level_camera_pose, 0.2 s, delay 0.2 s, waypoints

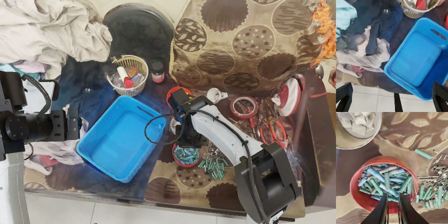R 64 788 273, 2 100 -3, 100 -2 -4, 15. L -278 542 245, -1 88 48, 100 0 3, 98. Camera 858, -1 89 45, 100 2 0
R516697318502600497600498496015 L431635311499588548600500503098

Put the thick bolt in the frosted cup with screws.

R532694316501600499600499503015
